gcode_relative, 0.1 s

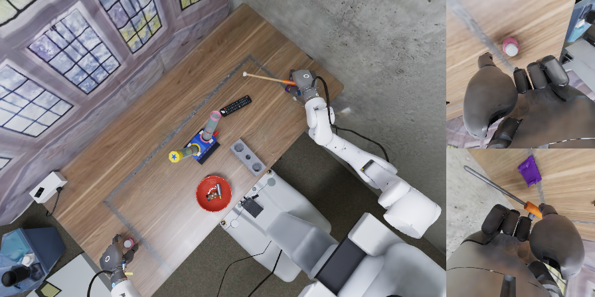R 492 -484 137, 23 -19 -96, -47 84 -28, 15, tips -44 -149 233, -42 -173 233, -17 -140 135, 2 -140 134, 18 -144 125. L 539 533 63, 0 -2 -100, 94 33 -1, 67, tips -69 126 230, -68 206 229, -28 144 137, -6 147 132, 11 152 128. Camera 395 82 1123, 11 -13 -98, -74 -68 0

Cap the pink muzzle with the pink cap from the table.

T1 G91 G1 X-2.4 Y-6.0 Z-10.7 A1.9 B0.0 C-1.8 S0.0
T2 G91 G1 X-0.8 Y3.8 Z-2.5 A0.5 B0.2 C0.4 S69.7
